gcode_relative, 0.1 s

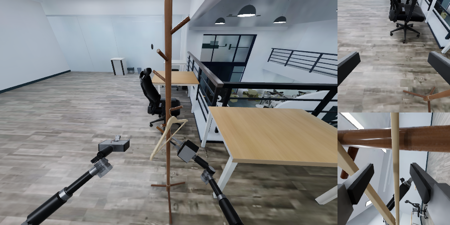R 685 -23 941, 51 80 31, 16 27 -95, 43. L 717 332 907, 87 0 -50, -1 -100 -1, 81. Base. Head 0 32. Camera 136 -1 1519, 84 1 -54, 1 -100 0

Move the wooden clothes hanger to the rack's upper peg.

T1 G91 G1 X-0.8 Y-5.9 Z-1.0 A-2.4 B1.8 C2.6 S41.9
T2 G91 G1 X0.0 Y0.0 Z0.0 A0.0 B0.0 C0.0 S81.9
